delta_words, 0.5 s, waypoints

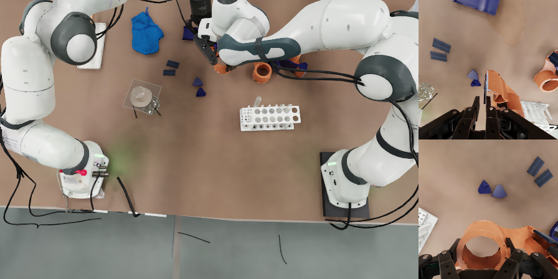R 48 1002 574, 0 100 -1, -56 1 83, 78. L -23 958 646, 8 90 -43, 98 1 22, 15. Camera 1154, -1 97 25, 100 1 0

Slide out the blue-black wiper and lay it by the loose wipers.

R away 1 close 39 L right 1 down 9 away 1 tipaway 0 open 1
